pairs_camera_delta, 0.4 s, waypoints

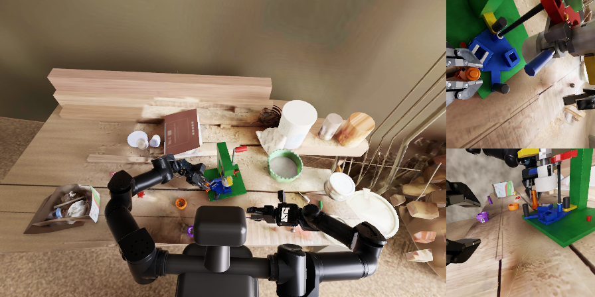R 139 329 1189, -88 11 46, 40 70 59, 51. L -90 206 1312, 65 59 47, -33 78 -53, 20. Camera 1276, 2 -56 -83

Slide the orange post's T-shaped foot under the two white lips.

R: position x=+0 y=+0 z=+0 grip=+1 | L: position x=+7 y=-3 z=+4 rotation rx=-0.4 ry=-0.1 rz=+0.1 grip=-14
